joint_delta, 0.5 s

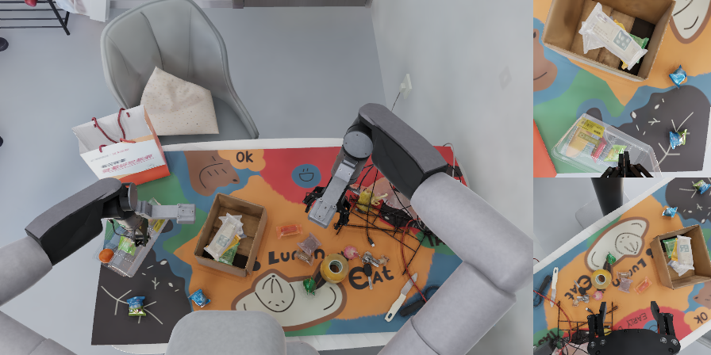R joints 136 33 -148 -87 55 -34 80, 372 -184 303, -28 20 -94, 56 83 0, 70. L joints -111 57 128 -106 -27 40 -61, 384 264 149, 0 0 -100, -100 -2 0, 0. Camera 47 -30 1237, 42 -2 -91, -4 -100 1

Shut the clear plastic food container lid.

R500500500500500500500501 L527491503541502469514500
